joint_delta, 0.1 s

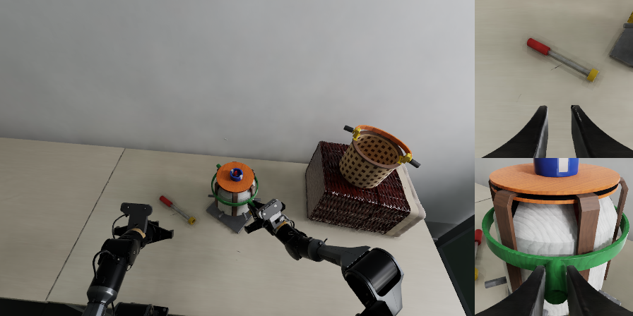R joints 38 102 -41 -3 -41 1, 359 -13 175, 75 61 -25, 63 -77 0, 16. L joints 0 48 -35 0 40 0, 236 300 224, 69 1 -72, 1 -100 0, 18. Camera -111 36 962, 66 2 -75, 6 -100 3

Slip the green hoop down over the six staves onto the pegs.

R501509503505489495484 L500500500500500500501
